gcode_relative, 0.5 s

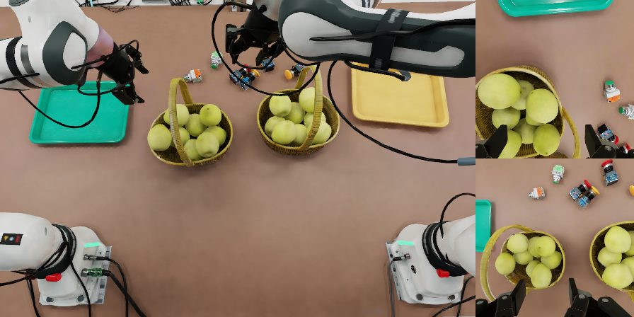R 401 3 380, 9 28 -96, 8 -96 -27, 56. L 427 289 236, 9 -28 -96, 99 -6 11, 89. Camera -53 20 938, 35 1 -94, -1 -100 -1

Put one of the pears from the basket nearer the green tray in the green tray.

T1 G91 G1 X-14.9 Y51.7 Z-14.5 A2.5 B-1.3 C-0.7 S56.4
T2 G91 G1 X-9.4 Y-18.2 Z-41.4 A-2.3 B2.0 C7.2 S88.8
